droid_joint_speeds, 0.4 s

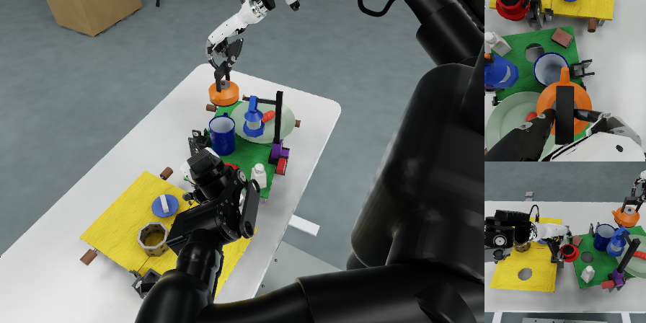R joints 93 -42 6 72 -54 36 -23, 514 -177 220, -5 42 -91, 99 11 0, 18, tips -17 122 198, -18 160 214, -29 117 165, -49 121 160, -70 124 156. L joints -78 36 -4 -103 60 -10 32, 381 27 105, -20 -54 -82, 94 -34 -1, 51, tips 19 95 206, 20 175 208, 30 114 157, 51 119 153, 72 124 149. Camera 112 398 697, 33 -55 -77, -86 -51 0

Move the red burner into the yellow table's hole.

[0.00, 0.00, 0.00, 0.00, 0.00, 0.00, 0.00, 1.00, 0.000, 0.000, 0.000, 0.000, 0.000, 0.000, 0.000, 0.000, 0.000, 0.000, 0.000, 0.000, 0.000, 0.000, 0.000, 0.26, 0.98, 0.28, -0.20, 0.28, 0.07, -1.00, 0.98, 0.000, 0.000, 0.000, 0.000, 0.000, 0.000, 0.000, 0.000, 0.000, 0.000, 0.000, 0.000, 0.000, 0.000, 0.000]
